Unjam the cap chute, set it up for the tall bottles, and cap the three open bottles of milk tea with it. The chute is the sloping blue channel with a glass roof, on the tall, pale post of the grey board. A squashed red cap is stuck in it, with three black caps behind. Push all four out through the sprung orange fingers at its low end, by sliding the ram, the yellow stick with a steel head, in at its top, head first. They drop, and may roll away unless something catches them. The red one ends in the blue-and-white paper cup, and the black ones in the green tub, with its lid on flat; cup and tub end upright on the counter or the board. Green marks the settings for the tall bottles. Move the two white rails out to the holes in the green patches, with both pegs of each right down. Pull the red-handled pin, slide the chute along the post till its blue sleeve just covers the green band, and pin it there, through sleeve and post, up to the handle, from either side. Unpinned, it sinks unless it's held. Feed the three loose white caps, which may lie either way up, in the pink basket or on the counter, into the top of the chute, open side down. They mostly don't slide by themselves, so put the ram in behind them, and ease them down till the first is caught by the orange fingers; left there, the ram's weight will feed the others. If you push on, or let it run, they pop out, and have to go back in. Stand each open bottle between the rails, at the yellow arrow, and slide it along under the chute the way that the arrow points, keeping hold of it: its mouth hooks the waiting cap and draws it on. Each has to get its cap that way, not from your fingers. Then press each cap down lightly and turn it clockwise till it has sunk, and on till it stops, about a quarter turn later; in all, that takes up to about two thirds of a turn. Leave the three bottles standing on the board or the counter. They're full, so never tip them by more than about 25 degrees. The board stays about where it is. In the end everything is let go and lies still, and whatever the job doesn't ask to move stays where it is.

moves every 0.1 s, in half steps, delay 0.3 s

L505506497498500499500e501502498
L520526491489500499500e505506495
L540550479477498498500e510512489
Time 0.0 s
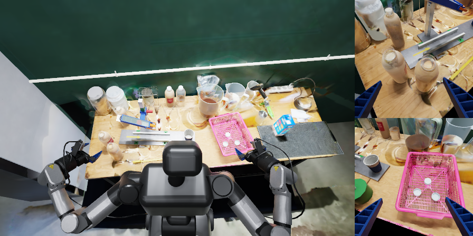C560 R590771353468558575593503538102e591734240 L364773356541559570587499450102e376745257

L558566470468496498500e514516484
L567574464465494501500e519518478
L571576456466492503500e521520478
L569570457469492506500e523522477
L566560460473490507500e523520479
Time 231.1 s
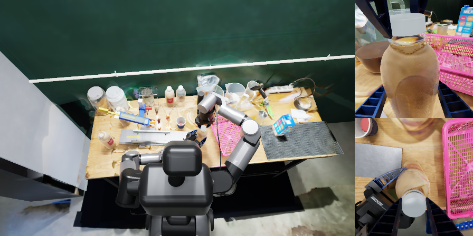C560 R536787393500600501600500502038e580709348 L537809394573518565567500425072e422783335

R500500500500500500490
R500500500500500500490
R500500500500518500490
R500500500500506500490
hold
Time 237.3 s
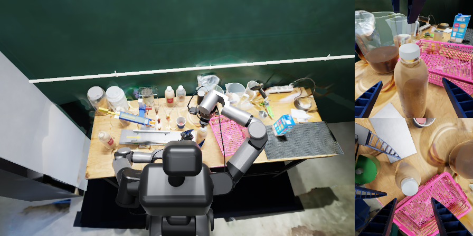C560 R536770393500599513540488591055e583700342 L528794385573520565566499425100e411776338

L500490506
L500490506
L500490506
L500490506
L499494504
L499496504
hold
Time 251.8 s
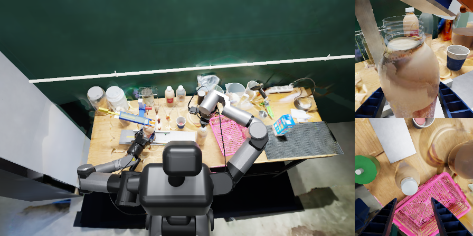C560 R536769393499599514540487591055e583700342 L441806403542519589591501458072e371754306

L513496501
L509496502
L506496500
L506496500
L506496500
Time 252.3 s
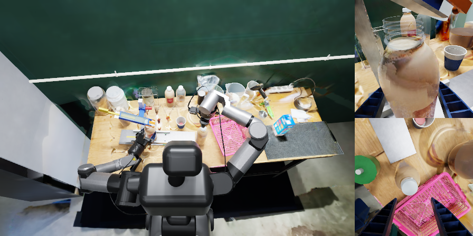C560 R536769393499599514540487591055e583700342 L443806403543519588590501456072e371755307

L506496500
L506496500
L506496500
L504496501
L502496501
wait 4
L512500499
L524502498
L531504498501502498490
L522502498
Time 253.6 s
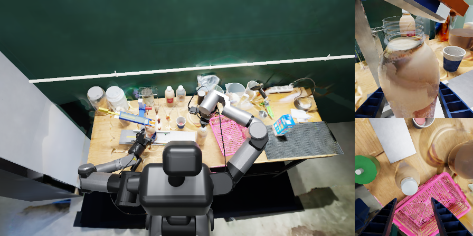C560 R536769393499599514540487591055e583700342 L445806403543519588590500456072e372755307

L516502500
L516502500
L524502496
L524502496
L524502496
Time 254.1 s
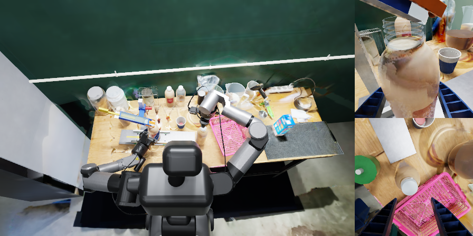C560 R536769393499599514540487591055e583700342 L450806403544518588590500456072e374759308

L519502495
L514502496
L514502496
L515502496
L515502496
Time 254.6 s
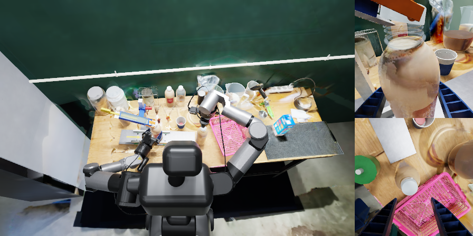C560 R536769393499599514540487591055e583700342 L455806403544518588590500456072e375761310

L516502498
L514502498
L522502496
L528502495
L519502495
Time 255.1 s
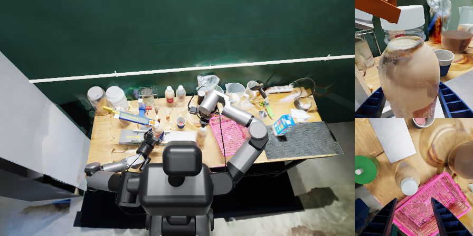C560 R536769393499599514540487591055e583700342 L458806402544517588590500456072e377763311

L518502497
L520502499
L522500496
L515498496
L512494497
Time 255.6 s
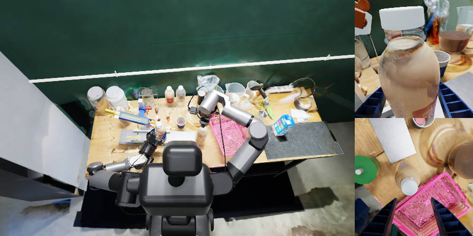C560 R536769393499599514540487591055e583700342 L463806402544518588590500456072e379766313

L526462497500504500490
L540434496500508500490
L532448498503508497490
L510484499
L498504499
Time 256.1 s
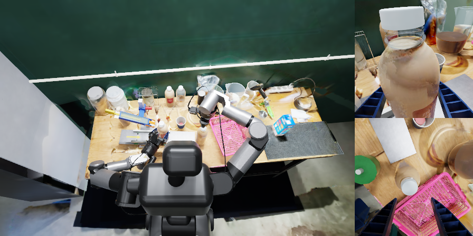C560 R536769393499599514540487591055e583700342 L468802401545519587589500455072e380766315

hold
hold
hold
hold
hold
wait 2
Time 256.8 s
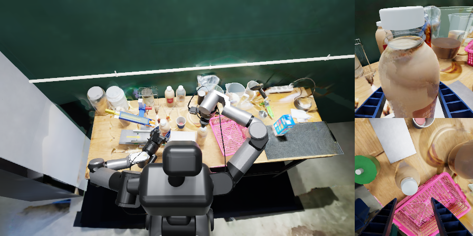C560 R536769393499599514540487591055e583700342 L470797401547517587588500452072e380764318

L521500503499506498490e507502513
L578500504502522493490e525506541
L641498502504542491490e550506578
L679502488503556497490e568496600
L674510479503558503490e577482602
L640516475503550510490e570476585
L583514484503532512490e547478554
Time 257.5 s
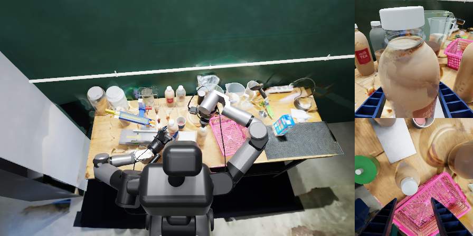C560 R536769393499599514540487591055e583700342 L490798401565514575576496435072e386765327

L531504498502512506490e521488523
L505502505
L501500504
hold
hold
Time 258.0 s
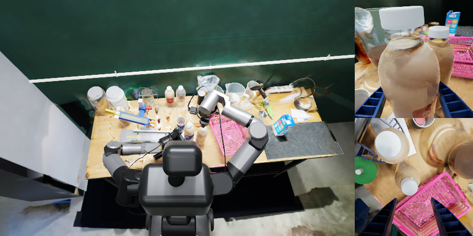C560 R536769393499599514540487591055e583700342 L515801396584518552552500415072e398761342

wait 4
L499506502
L499510502
L498512501
L500510500
L500508500
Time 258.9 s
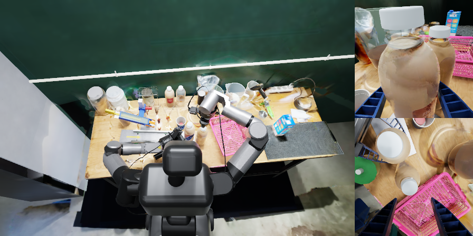C560 R536769393499599514540487591055e583700342 L515801396584518552553500415072e399761342

L499508498
L500510500
L500510500
L498510501
L498510501
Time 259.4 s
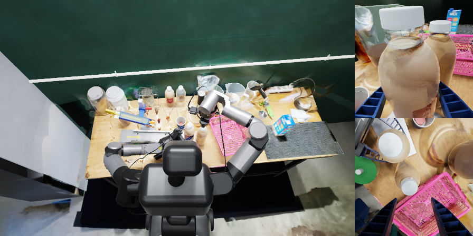C560 R536769393499599514540487591055e583700342 L515804396584518552553500415072e399763341

L498510501
L500508500
L500506500
hold
L498504499
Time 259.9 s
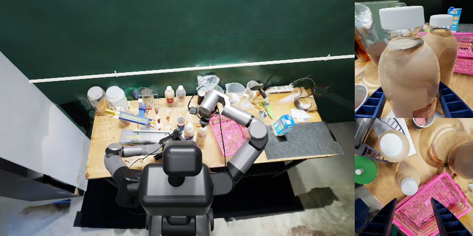C560 R536769393499599514540487591055e583700342 L515806396584518552553500415072e399765340

L498504499
L499504498
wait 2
L498504499
R471496508502494499500e479502516 L498504499
R403486517502478499500e436506546
R348484513499468502500e397514564
R366488500499472504500e409514549
R435494497499486502500e458508521
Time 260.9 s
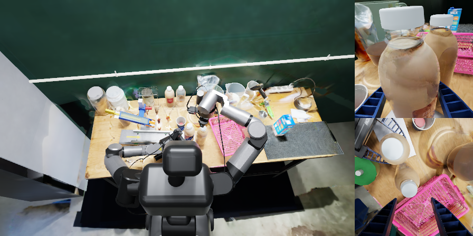C560 R531769394499599515537487592055e581700344 L515806397584517552553500415072e400766340

R485500500
hold
hold
hold
hold
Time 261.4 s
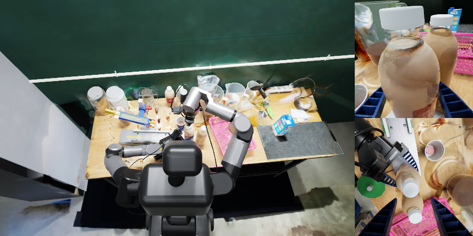C560 R511766395495599514523488597055e566703352 L515806397584517552553500415072e400766340

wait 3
R502530501493500498500e490514509
R506588500478502494500e469544525
R507606496473502491500e464554528
R505562495484502494500e479532516
R502516499
hold
hold
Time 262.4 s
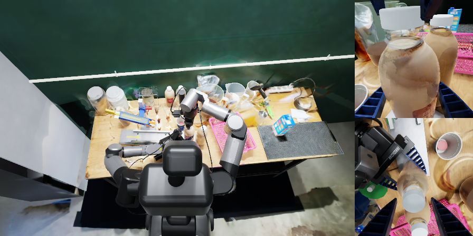C560 R512781395500600501523499597055e562709356 L515806396584517552553500415072e400766340

hold
R500500500500500500464
R500500500500500500464
R500500500500500500478
R500500500500500500483
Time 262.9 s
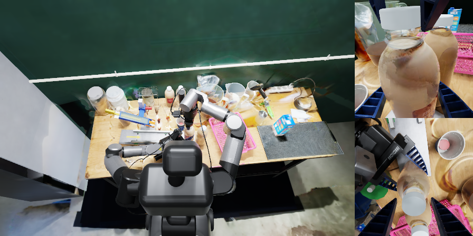C560 R512782395500600500523500597049e561710356 L515806396584517552553500415072e400766340

R500500500500500500483
R500500500500500500483
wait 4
R500500500500526500490
R500502500500552500490
R500504500500558500490
R502504499500558500490
R502504499500558500490
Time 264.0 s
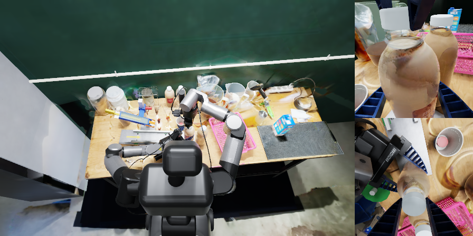C560 R512782395500600500536500593038e561710356 L515806396584517552553500415072e400766340

R502504499500558500490e499484496
R502504499500558500490e499482496
R502502501499560498490
R502502499499560498490
R502502499500558500490
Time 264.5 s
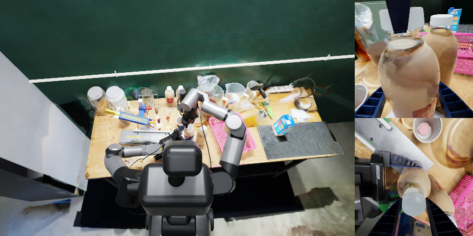C560 R512782395499600500580500560038e561708356 L515806396584517552553500415072e400766340

R502502499500558500490
R502502499500558500490
R500502500500558500490
R502502499500558500490
R502502499500558500490
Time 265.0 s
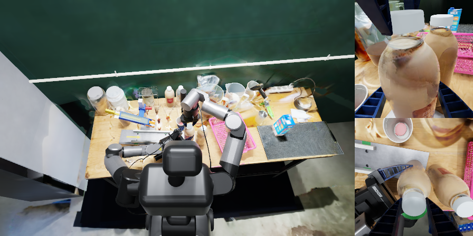C560 R512782395500600500600500507038e561706355 L515806396584517552553500415072e400766340

R502504499500558500490
R502506501500558500490
R502508499500558500490
R502506499500558500490
R502506499499558498490
